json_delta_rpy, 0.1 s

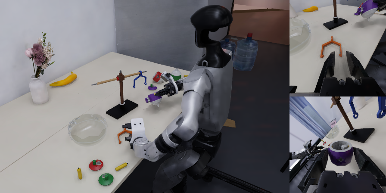R 245 -8 90, 55 81 -18, 59 -53 -60, 60. L 195 238 44, 64 -64 -42, -71 -70 -2, 27. Camera -264 889 718, 46 -72 -52, -84 -54 0

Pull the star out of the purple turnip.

{"right": {"position": {"x": -3.4, "y": -1.0, "z": 2.8}, "rotation": {"roll": -0.1, "pitch": -2.5, "yaw": 2.6}, "grip": 0.52}, "left": {"position": {"x": -0.6, "y": -9.1, "z": 3.9}, "rotation": {"roll": -1.3, "pitch": -0.4, "yaw": -2.1}}}
